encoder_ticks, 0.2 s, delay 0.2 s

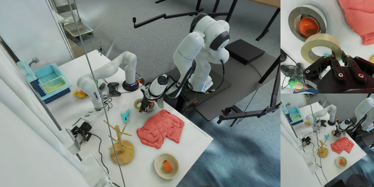R joints 31 27 -32 -140 -15 181 51, 553 -35 89, 31 -21 -93, 54 84 -1, 23. Camera 912 525 1049, -35 -55 -76, -85 53 0
2401,2353,1684,457,1876,4111,2634,23

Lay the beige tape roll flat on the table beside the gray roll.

2393,2336,1631,430,1896,4116,2653,0
